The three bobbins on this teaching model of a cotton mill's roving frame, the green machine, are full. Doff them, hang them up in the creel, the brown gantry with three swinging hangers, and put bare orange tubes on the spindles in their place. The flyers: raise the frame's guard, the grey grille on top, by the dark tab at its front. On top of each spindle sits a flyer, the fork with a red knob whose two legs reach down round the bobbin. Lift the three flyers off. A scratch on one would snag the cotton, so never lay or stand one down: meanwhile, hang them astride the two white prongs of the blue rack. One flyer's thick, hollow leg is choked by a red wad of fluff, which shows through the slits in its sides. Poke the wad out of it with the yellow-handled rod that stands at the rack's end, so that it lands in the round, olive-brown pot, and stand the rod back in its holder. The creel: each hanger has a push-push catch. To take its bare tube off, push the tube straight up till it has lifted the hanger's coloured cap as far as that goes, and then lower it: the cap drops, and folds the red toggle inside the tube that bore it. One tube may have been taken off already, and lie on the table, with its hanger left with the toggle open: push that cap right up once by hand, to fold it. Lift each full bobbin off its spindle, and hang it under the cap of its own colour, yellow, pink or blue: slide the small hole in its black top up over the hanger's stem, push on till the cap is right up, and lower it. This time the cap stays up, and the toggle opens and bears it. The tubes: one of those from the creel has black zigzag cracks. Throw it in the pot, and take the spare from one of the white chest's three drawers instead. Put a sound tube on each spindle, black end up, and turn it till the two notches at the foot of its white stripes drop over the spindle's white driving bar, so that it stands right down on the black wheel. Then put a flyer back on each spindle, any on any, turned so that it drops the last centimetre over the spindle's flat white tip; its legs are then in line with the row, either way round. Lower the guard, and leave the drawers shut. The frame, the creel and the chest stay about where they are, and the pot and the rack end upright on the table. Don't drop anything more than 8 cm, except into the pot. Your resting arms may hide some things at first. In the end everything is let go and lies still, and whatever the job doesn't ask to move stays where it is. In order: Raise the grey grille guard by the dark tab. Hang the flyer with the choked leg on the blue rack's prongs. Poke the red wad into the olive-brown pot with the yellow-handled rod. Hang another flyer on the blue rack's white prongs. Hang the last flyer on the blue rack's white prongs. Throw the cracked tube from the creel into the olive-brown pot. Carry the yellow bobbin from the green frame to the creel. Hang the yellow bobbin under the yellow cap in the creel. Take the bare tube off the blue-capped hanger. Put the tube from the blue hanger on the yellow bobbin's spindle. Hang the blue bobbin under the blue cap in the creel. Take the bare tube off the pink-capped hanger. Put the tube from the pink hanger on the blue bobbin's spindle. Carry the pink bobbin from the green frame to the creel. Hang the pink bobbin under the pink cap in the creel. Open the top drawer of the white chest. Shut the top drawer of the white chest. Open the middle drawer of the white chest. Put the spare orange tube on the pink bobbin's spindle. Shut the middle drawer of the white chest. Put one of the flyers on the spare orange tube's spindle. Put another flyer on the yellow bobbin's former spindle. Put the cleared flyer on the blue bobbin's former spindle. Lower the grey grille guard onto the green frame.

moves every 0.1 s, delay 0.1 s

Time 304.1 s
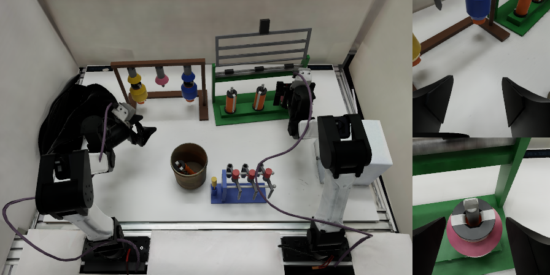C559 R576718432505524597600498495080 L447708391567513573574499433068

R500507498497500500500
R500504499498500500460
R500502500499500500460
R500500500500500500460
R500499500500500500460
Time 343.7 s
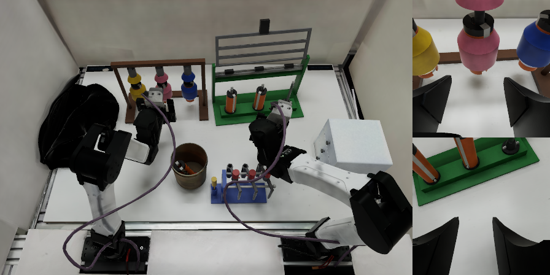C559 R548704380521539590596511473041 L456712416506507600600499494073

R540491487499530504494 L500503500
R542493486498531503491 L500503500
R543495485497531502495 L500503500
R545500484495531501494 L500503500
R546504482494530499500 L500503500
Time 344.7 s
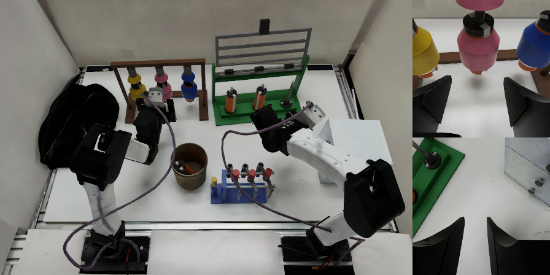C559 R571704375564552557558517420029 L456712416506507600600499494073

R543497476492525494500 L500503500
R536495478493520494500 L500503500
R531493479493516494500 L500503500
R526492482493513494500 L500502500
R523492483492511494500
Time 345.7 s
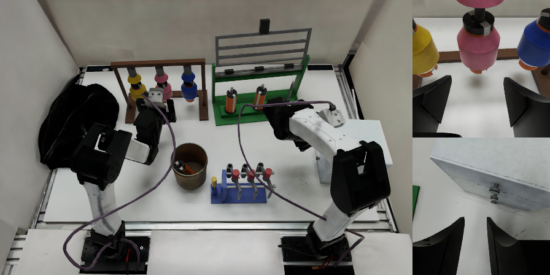C559 R586706369579555527527508404029 L456713416506507600600499494073

R513492488491503494500
R511492488492502495500
R508492489493501495500
R507492490494501496500
R507492490495501496500
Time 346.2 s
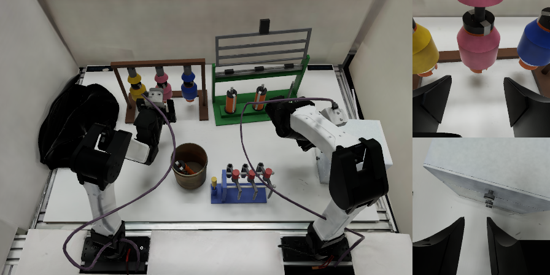C559 R588705369580555524526504403029 L456713416506508600600499494073

R507493491495501496500
R506494491495500496500
R505495492496500496500
R504496494497500497500
R503496496498500497500
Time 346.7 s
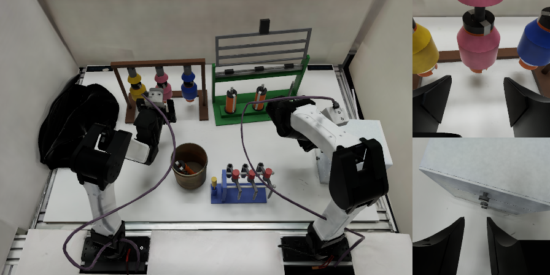C559 R589704366581554521525500403029 L456713416506508600600499494073

R502497499
R502498501
hold
hold
hold
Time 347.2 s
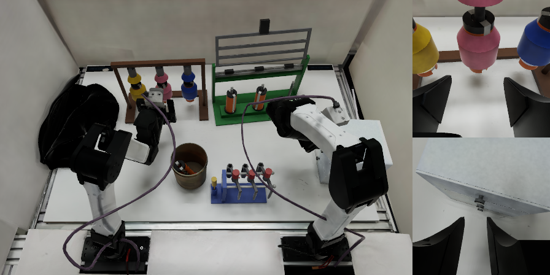C559 R589703366583553520525499403029 L456713416506508600600499494073

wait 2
R504501500498498500500
R509502500497498499500
R510502499497497499500
R511503498498498499500
R510502497
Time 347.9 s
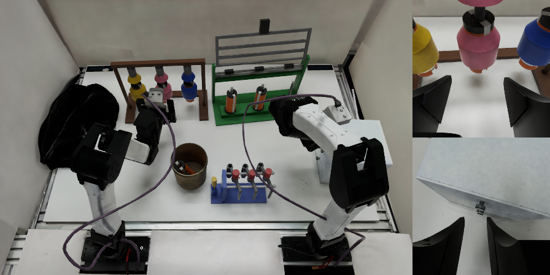C559 R592704366583552519525496403029 L456713416506508600600499494073

R510500498
R508497498
R507497498502499501500
R507497499503500502500
R506498498503500502500
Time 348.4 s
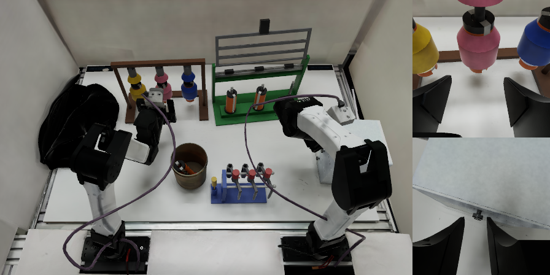C559 R595705367583552520525496403029 L456713416506508600600499494073

R504499498503500501500
R501499498
R501499497
R501499497
R501499497
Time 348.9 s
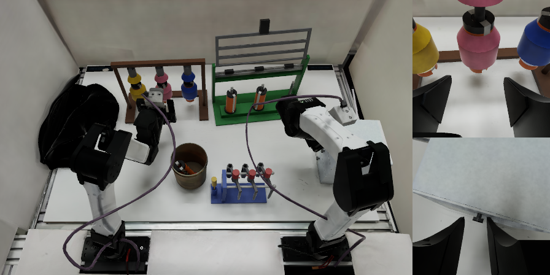C559 R595705367583552520525498403029 L456713416506508600600499494073

R501499497501500501495
R501499497500500501495
R501499498500500500495
R501500499499500500495
R501501499499500500495
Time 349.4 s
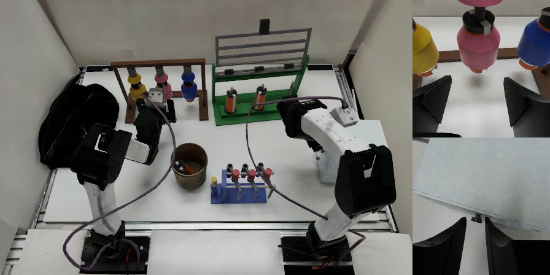C559 R596704366583552521525499403023 L456713416506508600600499494073

R500501500499500500495
R500500500500500500495
R500500500500500500495
R500500500500500500495
R500501500500500500495
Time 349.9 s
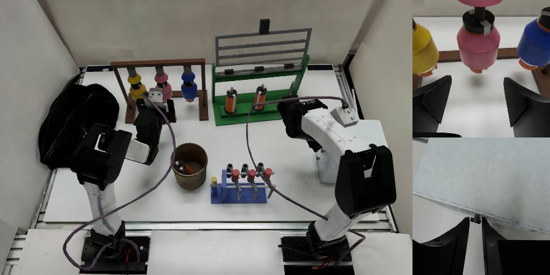C559 R596704366583552521525499403015 L456713416506508600600499494073

R499500500500500500495
R499500501500500500495
R499500501500500500495
R499500501500500500495
R499500500500500500508
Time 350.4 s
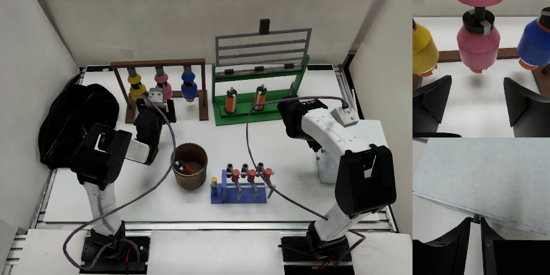C559 R596704366583552521525499403014 L456713416506508600600499494073

R499500501
R500500500
hold
R492502500501500503500
R484503501501499506500
R473503501500497509500
R463504501498496511500
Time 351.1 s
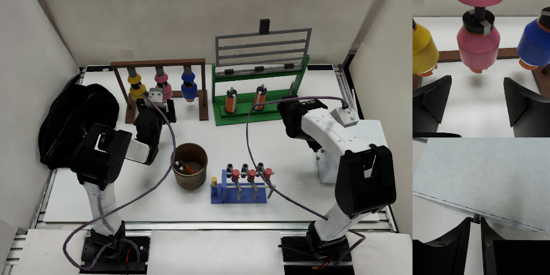C559 R595704366582553521525500403014 L456713416506508600600499494073

R455504501497494513500
R454504501496494513500
R455504501496494512500
R455504501495494512500
R456504501495494512500
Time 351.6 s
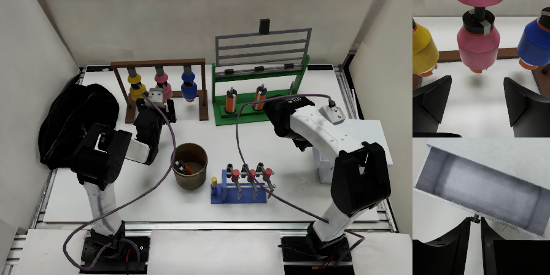C559 R580704367574562526534499406014 L456713416506508600600499494073

R458504501495494511500
R465504501496496510500
R469504501497497509500
R473504501497497508500
R475504501498497508500
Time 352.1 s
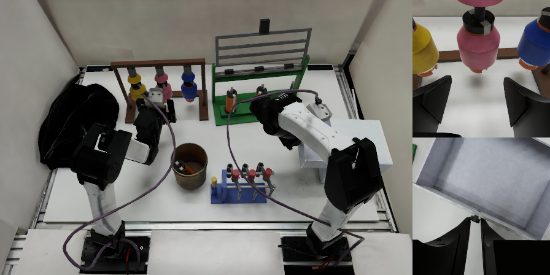C559 R571704367568568528540498408014 L456713416506508600600499494073

R476504501498497507500
R478504501498498507500
R480504501498498506500
R481503501498498506500
R481502502498498505500
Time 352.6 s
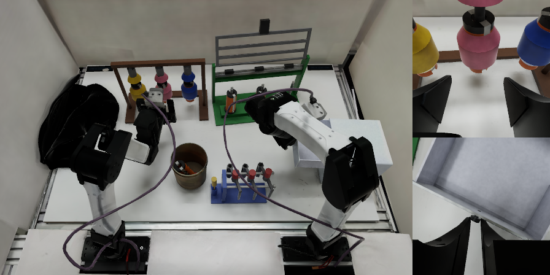C559 R567704368565570529542499409014 L456713416506508600600499494073

R481502502499498505500
R482502502499498505500
R485502502500499505500
R487502502500499505500
R488502502500499505500
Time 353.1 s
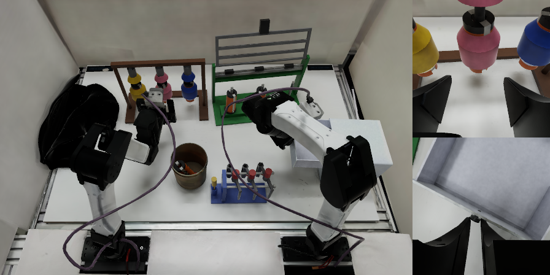C559 R565704368565570530544498410014 L456713416506508600600499494073

R488502502500499505500
R488502502500499505500
R488502502500500504500
R490502502500500504500
R493502502
R498502501
hold
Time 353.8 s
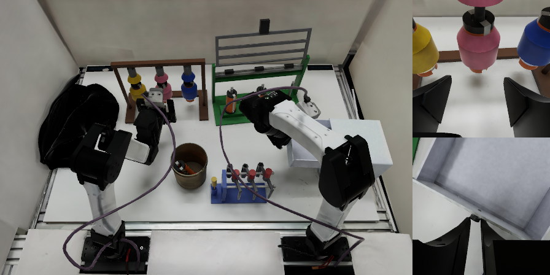C559 R562704368562572530545498411014 L456713416506508600600499494073

hold
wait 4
R500501500500501501519
R500501500500501501519
R501497500502500501515
R504492499504499499500
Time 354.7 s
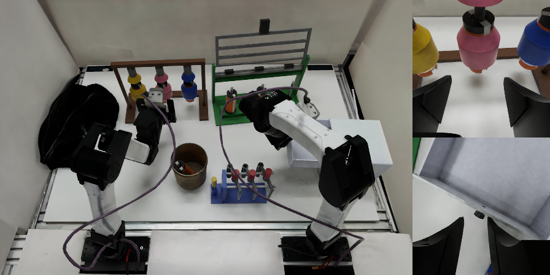C559 R560705369559575530544502410032 L456713416506508600600499494073

R504484498508498501500
R504477497513498503500
R510469495514497504500
R514464495514497503500
R519467496511497500500
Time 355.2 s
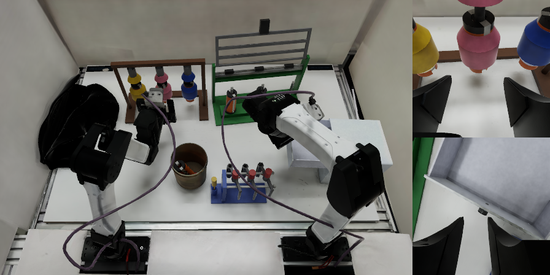C559 R560699369553575540543518411032 L456713416506508600600499494073

R524472496507497497500
R524481496503498495500
R522485496502499495500
R516491496501499494500
R512494496500498494500
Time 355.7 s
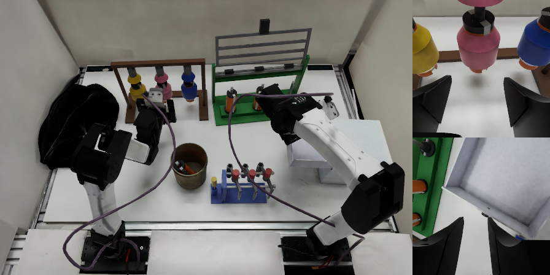C559 R564692369550573546541527413032 L456713416506508600600499494073

R511495496500498494500
R511495496499498494500
R511495495500498494500
R511495495499498494500
R510496496500499494500
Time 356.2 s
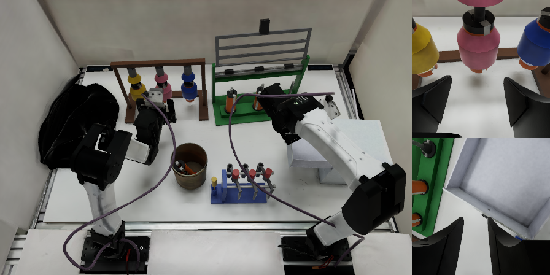C559 R564691368550573546543526413032 L456713416506508600600499494073

R508496498500500495500
R507498498500500496500
R505500498499500497500
R503501498
hold
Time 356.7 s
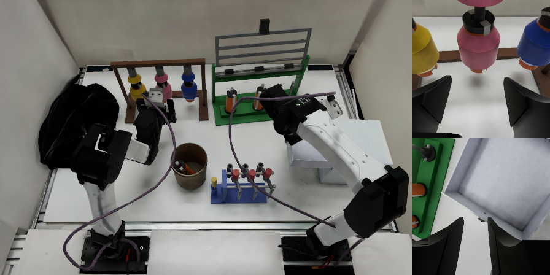C559 R566690368553571547544524414032 L456713416506508600600499494073

hold
hold
hold
hold
hold
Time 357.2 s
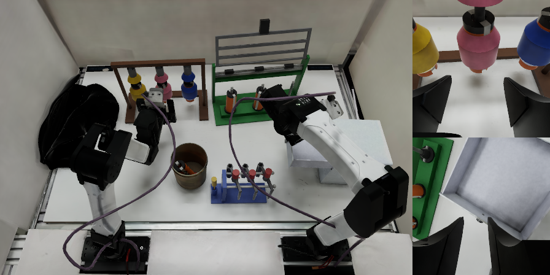C559 R567690368553571547544524414032 L456713416506508600600499494073

R492501501503502503500
R486502502505503506500
R476506502506503507500
R468509502506501508500
R472517502498499502500
R481525502489499495500
R492529502482500490500
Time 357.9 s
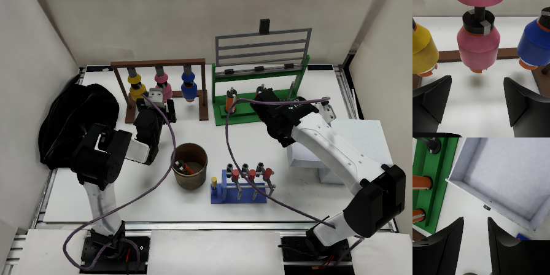C559 R560693368551571548544526414032 L456713416506508600600499494073

R496526501480500488500
R502518499483501489500
R507513497486501489500
R520509497492503490500
R531506498498505490500
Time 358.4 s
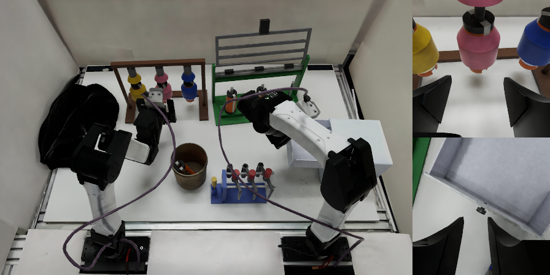C559 R560702368562572533545502411032 L456713416506508600600499494073

R542503498502507490500
R550502497503508488500
R536496500505505491500
R535492502506505491500
R535492501505505490500
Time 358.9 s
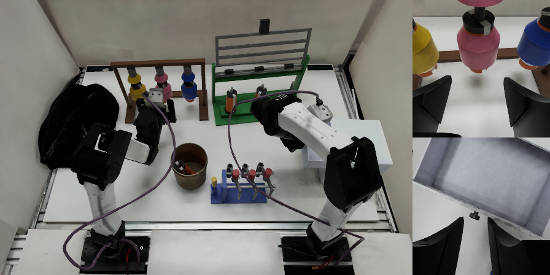C559 R575704367572564526536498407032 L456713416506508600600499494073

R529494501504504491500
R531495500504505491500
R529495500503504492500
R529495499503504493500
R522495500503503494500
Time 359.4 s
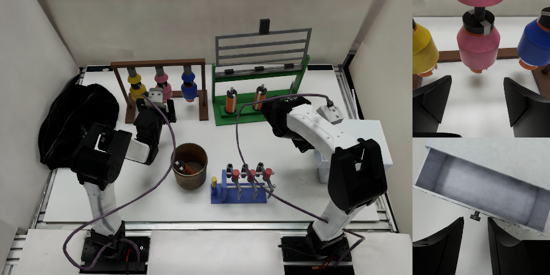C559 R586704366579557523529497404032 L456713416506508600600499494073

R518495500502502495500
R515497500502501496500
R515498500502502496500
R513497500502501497500
R511497500
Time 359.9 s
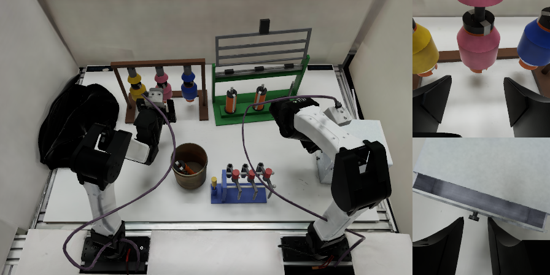C559 R592704366582553520526497403032 L456713416506508600600499494073

R510498500500500499500
R509498500
R509497501502500500500
R509498502503500500500
R507497502504500500500
